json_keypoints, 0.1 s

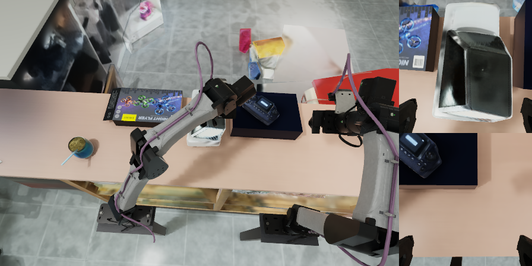R 281 -356 310, 47 -1 -88, 0 -100 2, 89. L 358 5 246, 53 15 -84, 8 -99 -13, 89. Camera -86 30 909, 46 2 -89, 6 -100 1
{"right": {"points": [223.7, -354.1, 415.5, 280.3, -301.2, 309.0, 280.8, -409.9, 310.7]}, "left": {"points": [294.7, -13.0, 346.7, 362.7, -48.6, 239.6, 353.5, 58.9, 253.2]}}

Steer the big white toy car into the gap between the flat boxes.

{"right": {"points": [223.8, -354.2, 415.4, 280.3, -300.8, 308.9, 280.8, -410.1, 310.5]}, "left": {"points": [288.3, -5.1, 363.4, 362.2, -37.7, 259.2, 351.2, 69.9, 275.1]}}
